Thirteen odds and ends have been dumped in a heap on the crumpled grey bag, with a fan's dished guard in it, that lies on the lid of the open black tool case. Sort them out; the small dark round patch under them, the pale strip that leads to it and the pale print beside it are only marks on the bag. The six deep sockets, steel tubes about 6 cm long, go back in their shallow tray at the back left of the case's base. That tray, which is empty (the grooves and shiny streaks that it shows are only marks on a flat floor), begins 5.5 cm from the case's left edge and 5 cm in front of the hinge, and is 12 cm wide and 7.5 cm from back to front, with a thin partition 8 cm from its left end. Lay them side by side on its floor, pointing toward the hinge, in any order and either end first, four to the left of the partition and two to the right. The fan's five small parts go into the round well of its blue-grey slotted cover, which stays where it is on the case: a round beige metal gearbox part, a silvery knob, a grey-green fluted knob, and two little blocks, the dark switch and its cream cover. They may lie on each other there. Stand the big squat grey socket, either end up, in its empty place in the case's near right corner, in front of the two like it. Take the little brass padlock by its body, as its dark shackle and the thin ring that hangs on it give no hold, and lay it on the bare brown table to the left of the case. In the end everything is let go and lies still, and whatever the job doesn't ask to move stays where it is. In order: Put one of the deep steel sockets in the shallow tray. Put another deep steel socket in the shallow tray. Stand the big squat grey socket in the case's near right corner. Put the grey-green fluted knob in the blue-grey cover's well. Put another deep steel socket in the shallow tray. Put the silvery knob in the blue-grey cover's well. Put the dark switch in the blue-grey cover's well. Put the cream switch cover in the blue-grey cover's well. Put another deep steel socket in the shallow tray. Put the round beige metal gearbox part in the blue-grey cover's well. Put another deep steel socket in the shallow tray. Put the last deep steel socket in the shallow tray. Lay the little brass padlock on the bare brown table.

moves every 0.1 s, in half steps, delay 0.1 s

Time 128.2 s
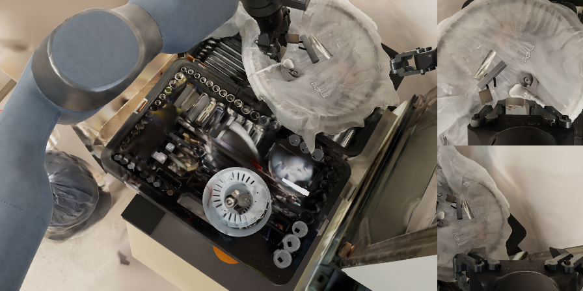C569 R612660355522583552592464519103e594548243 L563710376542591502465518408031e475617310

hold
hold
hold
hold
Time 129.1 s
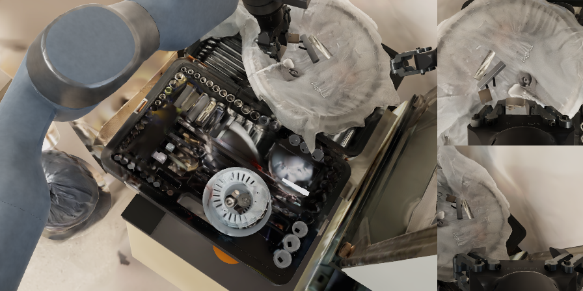C569 R612660355522583552592464519103e594548243 L563707376542591502464518408031e473614310

L497434477516516502490
L496452457519524503490
L495476439521528504490
L489496429522528506490
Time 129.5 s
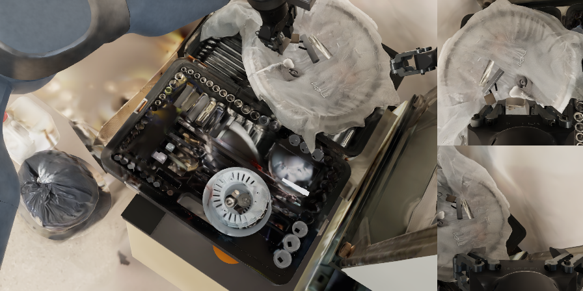C569 R612660355522583552592464519103e594548243 L560698371540591510452530418031e460604313

L489498425524530506490e436474502
L489500425524532506490e444480499
L494500425522530506490
L491498430525530507490
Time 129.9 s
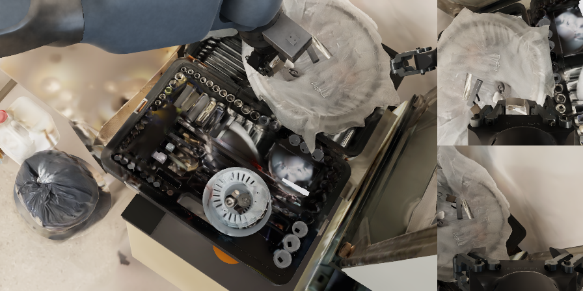C569 R612660355522583552592464519103e594548243 L556699359538591518435540436031e449598313

L488498434525530507490
L486500437523528510490
L487500436523528510490
L488500438523528510490
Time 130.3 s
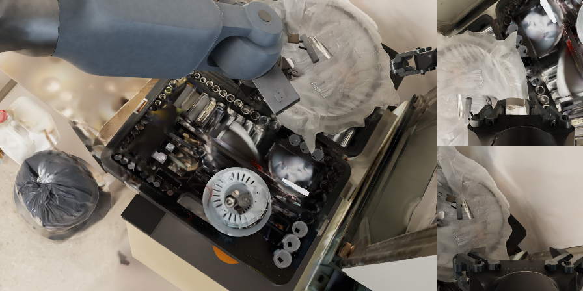C569 R612660355522583552592464519103e594548243 L553699349537589526422545456031e446592311

L486502439522528511490
L486500439522528513490
L486500439522528513490
L486500437522528513490
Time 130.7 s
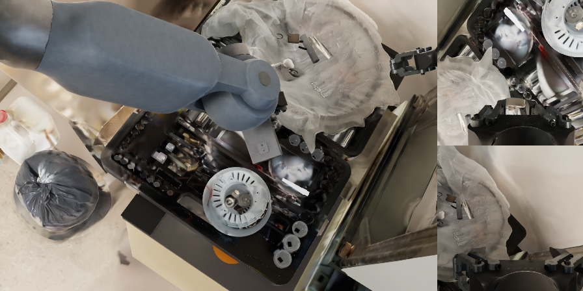C569 R612660355522583552592464519103e594548243 L550700339535587534412543479031e446585310

L484502439523528514490
L486502439522528517490
L484500439522526517490e527482493
L483500440522526517490e528488495
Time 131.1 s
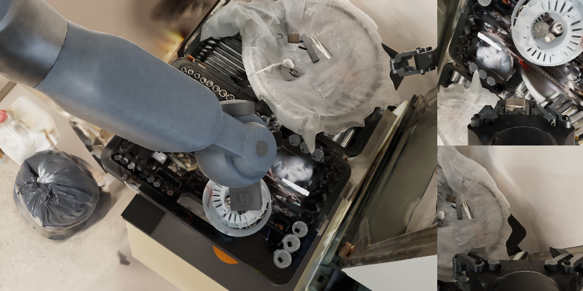C569 R612660355522583552592464519103e594548243 L546700328533584543406534504031e452579308

L483504431519526516490
L481504432522526517490
L480504435523526519490
L483508440520524518490e550506495
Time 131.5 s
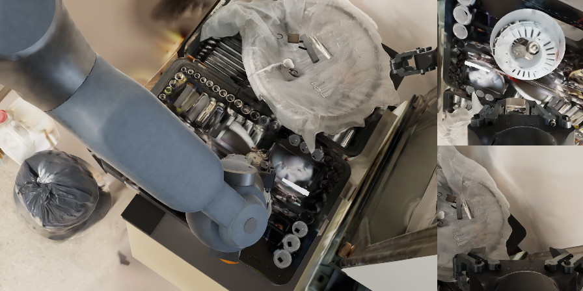C569 R612660355522583552592464519103e594548243 L543700314531580551406518529031e462575306

L484512455517520515490e536524503
L488516460509512512490
L495518476507510508490
L498520490507508506490e511536511
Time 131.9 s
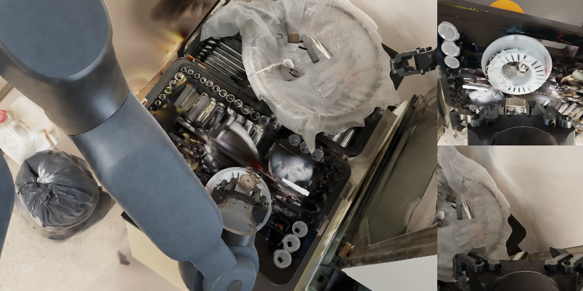C569 R612660355522583552592464519103e594548243 L541702307530577556409507540031e470578305

L495522493504504505490e497548519
L496520491501502504490
L500512496
L499512498503504503490e492534512
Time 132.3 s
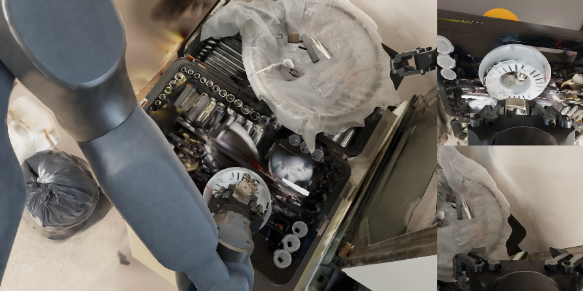C569 R612660355522583552592464519103e594548243 L540706306530577556410504542031e472583307

L498512501e483544517
L498514494501502502490
L503510497
L500508500e487536512
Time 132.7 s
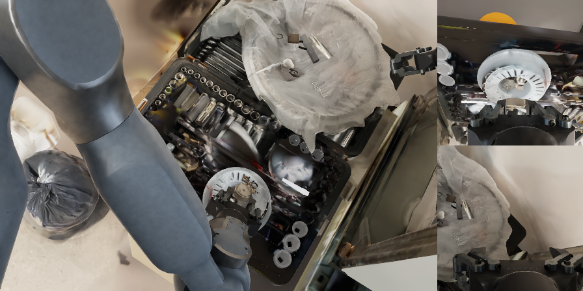C569 R612660355522583552592464519103e594548243 L540708305530576557411502545031e471589309

Le481534512
hold
L504496500
hold
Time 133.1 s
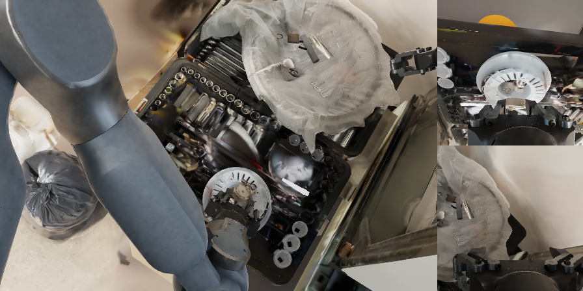C569 R612660355522583552592464519103e594548243 L539709305530576557411501545031e469594310

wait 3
L501504502
L500512500
L500514500e487542510
L499514498e477554512
L499510496498500501514
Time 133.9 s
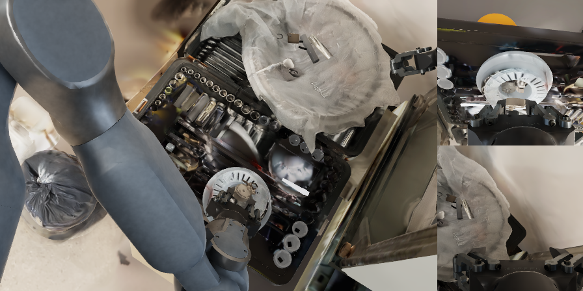C569 R612660355522583552592464519103e594548243 L540711305530576558411501545031e467598311

L500504496501500502506
Le477538507
L501498497e465548510
L495498493
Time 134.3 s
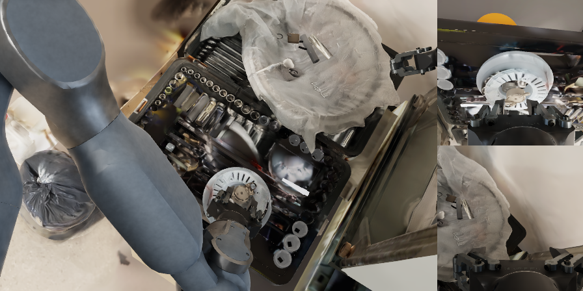C569 R612660355522583552592464519103e594548243 L540710306529575559411500545037e465603312

L499490492
L494476490e479506502
L492464486e475502503
L495460483497502499500
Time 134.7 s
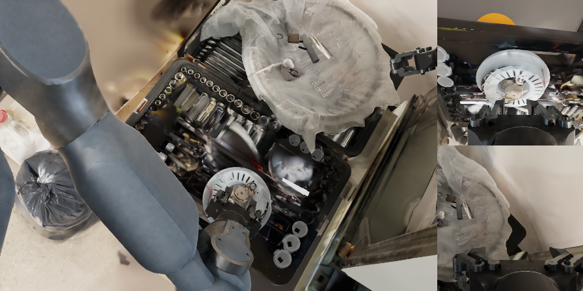C569 R612660355522583552592464519103e594548243 L539706304529576559410500544037e460605313

L496456484496506501500
L506462521498510501509
L521472552498514501509
L516482556499510503507
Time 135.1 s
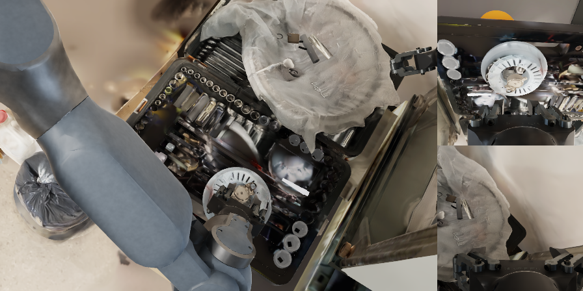C569 R612660355522583552592464519103e594548243 L540699305532577555414500550042e454601313

L521488558498510501513e473464496
L523496562498512501511e473468496
L520494578501510502507
L514500552499508503500
